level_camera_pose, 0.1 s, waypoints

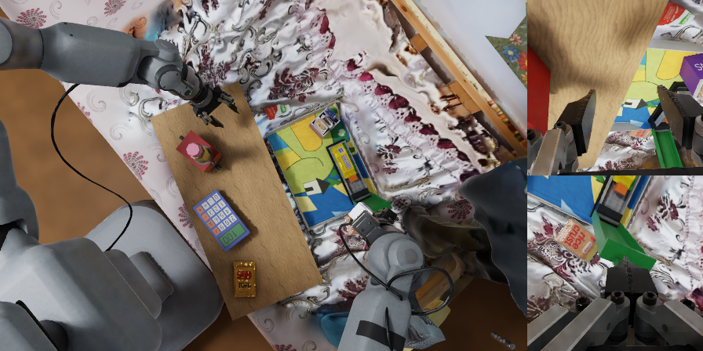R 262 1085 -44, 15 96 24, 61 -28 74, 0. L -111 1183 212, 44 86 -27, 74 -18 64, 50. Camera 1390, -1 100 5, 100 1 0
R566771239515596524561472574000 L472796303544586473574482564050

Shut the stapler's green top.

R570772233517596524559471575000 L472796303544586473575482564051
